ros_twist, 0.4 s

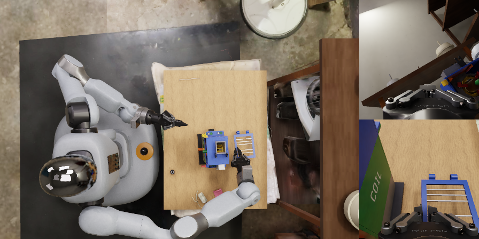R 654 -33 74, 1 62 -79, 100 -3 -1, 10. L 411 116 262, 86 -29 43, -4 -86 -50, 0. Camera 343 132 1992, 2 1 -100, 99 -12 2

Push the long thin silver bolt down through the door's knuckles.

right_twist: {linear: {x: -0.016, y: 0.002, z: 0.231}, angular: {x: 0.04, y: 0.07, z: -0.05}}
right_gripper: {position: 0.000}
left_twist: {linear: {x: 0.000, y: 0.000, z: 0.000}, angular: {x: 0.00, y: 0.00, z: 0.00}}
left_gripper: {position: 0.000}
